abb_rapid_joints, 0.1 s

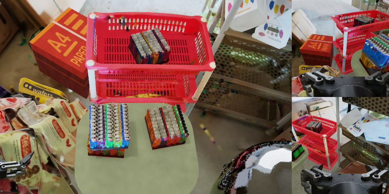R joints -141 32 137 90 48 -34 -82, 300 -568 872, 69 41 -60, 50 -86 -2, 104. L joints 133 -51 -110 -123 -56 31 49, 296 430 721, 74 -36 -57, -42 -91 3, 104. Camera 3 184 1500, 49 -13 -86, -6 -99 11
T_ROB_R: MoveAbsJ [-141.1,31.6,136.7,89.6,47.5,-33.8,-81.6], vmax, fine, tool0;
T_ROB_R: g_MoveTo 103.6;
T_ROB_L: MoveAbsJ [132.8,-50.6,-110.2,-123.3,-55.6,31.4,49.4], vmax, fine, tool0;
T_ROB_L: g_MoveTo 103.6;

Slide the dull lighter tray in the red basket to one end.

T_ROB_L: MoveAbsJ [132.7,-49.8,-110.0,-123.4,-55.5,31.5,48.8], vmax, fine, tool0;
